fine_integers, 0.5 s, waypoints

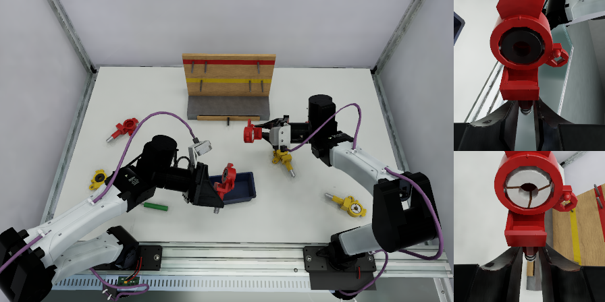R 323 -70 191, 15 96 -22, 71 5 70, 17. L 106 38 191, -2 -93 -37, -50 -31 81, 17. Camera -174 16 938, 50 0 -87, 1 -100 0
32313,-6989,19072,-9822,-19645,-16709,1684,10596,3844,19125,18916,-5242,3226,1694

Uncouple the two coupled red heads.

31796,-20998,12766,-14495,-23130,-9555,0,20532,18416,13357,24324,-6870,2151,0
